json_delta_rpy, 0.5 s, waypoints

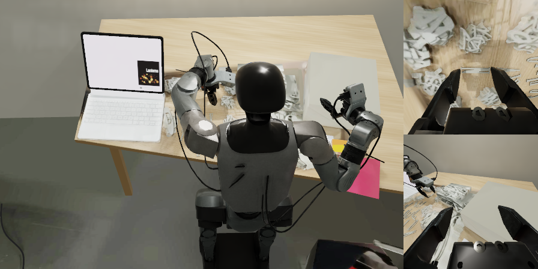R 231 -283 182, 88 37 -28, 37 -93 -5, 82. L 356 87 32, -2 -18 -98, -100 3 2, 51. Camera -601 159 1236, 55 -2 -83, -3 -100 0

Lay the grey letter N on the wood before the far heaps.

{"right": {"position": {"x": 0.0, "y": 0.2, "z": 0.2}, "rotation": {"roll": 0.0, "pitch": 0.0, "yaw": 0.1}}, "left": {"position": {"x": 5.0, "y": 5.7, "z": -14.1}, "rotation": {"roll": 0.5, "pitch": -0.3, "yaw": 1.5}, "grip": 0.57}}
